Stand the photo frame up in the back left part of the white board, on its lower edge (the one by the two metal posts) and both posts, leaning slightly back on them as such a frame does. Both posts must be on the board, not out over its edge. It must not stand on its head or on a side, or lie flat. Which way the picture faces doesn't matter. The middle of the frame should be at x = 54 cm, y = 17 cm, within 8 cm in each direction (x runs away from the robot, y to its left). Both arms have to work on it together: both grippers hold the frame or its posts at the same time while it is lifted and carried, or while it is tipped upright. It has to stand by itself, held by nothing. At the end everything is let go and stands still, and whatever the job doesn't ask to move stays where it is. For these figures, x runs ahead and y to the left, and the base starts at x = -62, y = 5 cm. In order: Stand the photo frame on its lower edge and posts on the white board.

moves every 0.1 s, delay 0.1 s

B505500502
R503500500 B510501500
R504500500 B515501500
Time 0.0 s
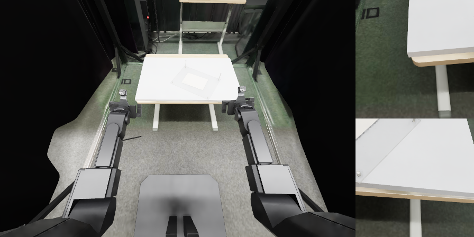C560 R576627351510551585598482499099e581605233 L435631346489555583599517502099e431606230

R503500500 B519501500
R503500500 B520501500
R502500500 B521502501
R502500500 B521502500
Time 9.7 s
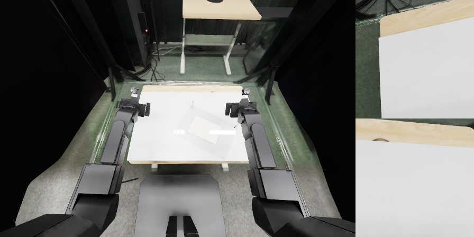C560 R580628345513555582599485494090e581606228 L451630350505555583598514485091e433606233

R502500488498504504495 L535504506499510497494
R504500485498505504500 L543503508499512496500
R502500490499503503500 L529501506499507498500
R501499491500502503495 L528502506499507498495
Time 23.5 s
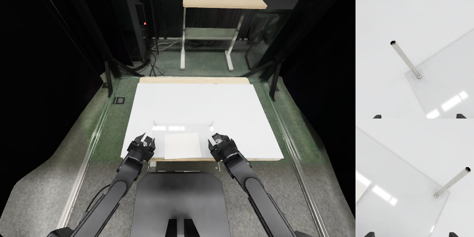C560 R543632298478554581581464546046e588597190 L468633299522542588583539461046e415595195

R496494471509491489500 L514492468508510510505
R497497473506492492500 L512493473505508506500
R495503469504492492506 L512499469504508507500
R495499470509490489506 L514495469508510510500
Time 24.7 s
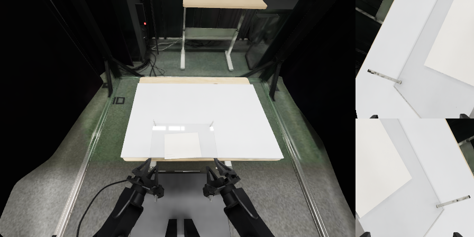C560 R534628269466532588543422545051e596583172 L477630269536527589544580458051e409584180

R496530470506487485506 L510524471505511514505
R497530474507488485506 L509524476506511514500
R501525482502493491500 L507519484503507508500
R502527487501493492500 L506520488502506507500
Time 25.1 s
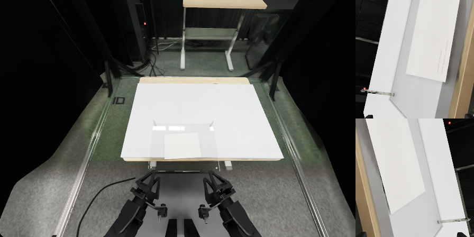C560 R531634259458528587522411539056e596581171 L480636260543526586521590462056e409583178

R501522492505492491500 L507518491505507509500
R501526492504492490500 L507520491503507508500
R503523497503494492500 L506517497502505505500
R503519500502496495500 L507513501502503503500
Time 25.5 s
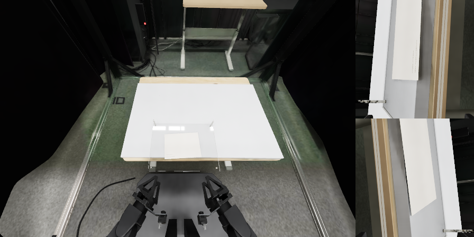C560 R530640256453527584510407535056e596582172 L480642256547527584508593465056e409583179

R503517501501497496500 L507512502502503502500
R503516501501497496500 L508510501502503502500
R503515501501497496500 L507510501501503502500
R503516502501497496500 L508510500501502502500
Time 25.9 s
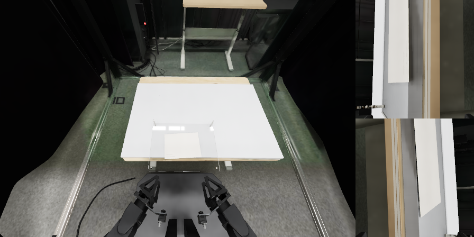C560 R530644256451526583505406532056e596584174 L480646256549527583502595468056e410585181

R502514502501497496500 L508509501
R502511501500498497500 L508506500
R503508501 L507503500
R503507501 L507502500
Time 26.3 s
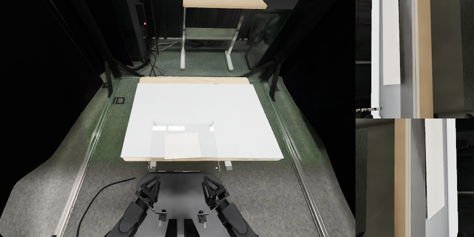C560 R530646256450527582501405531056e596585176 L480648256549528583500595469056e411586181

R503506501 L507502500
R503506501 L507502500
R502506501 L506501500
R502505501 L503500500
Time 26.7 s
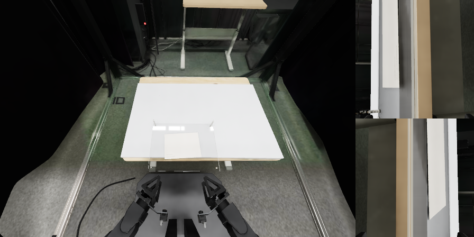C560 R530647256450527582501405531056e596585176 L482648256550527582500595468056e411587182

R501503500
hold
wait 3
R503501508 L502500507501501500500
R505501515 L505500514
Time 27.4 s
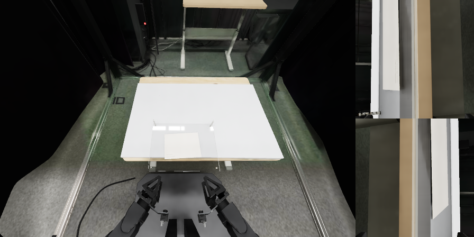C560 R530648256450527582500405532056e596586177 L482648256550527582500595469056e411587182

R507500523501501500500 L505500523
R508499526 L506498526501500500500
R508499528501501499492 L505497527500500500492
R507497529502501500492 L504496528500500499492
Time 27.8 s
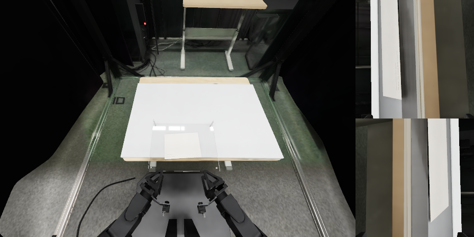C560 R530649263450528582501405532055e596588181 L484650264551528581497595468055e412590187

R505496525502501500491 L503493525502500498491
R505497521 L503493522
R505486512501500500482 L502485511500499499483
R505475505501500500484 L501475504500499499485
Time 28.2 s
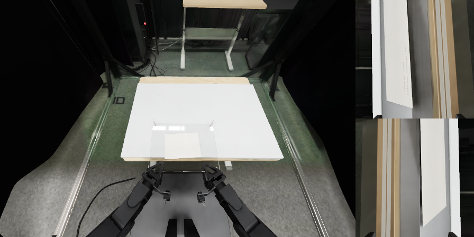C560 R531649271450528582500405532042e597591185 L484649272551529581497595469041e412592191

R504463505502500500474 L502462504502500497474
R503461505502501501484 L499461503501500498482
R502464506502501501478 L499463506502499498478
R503466508503501501489 L499464507502499497489
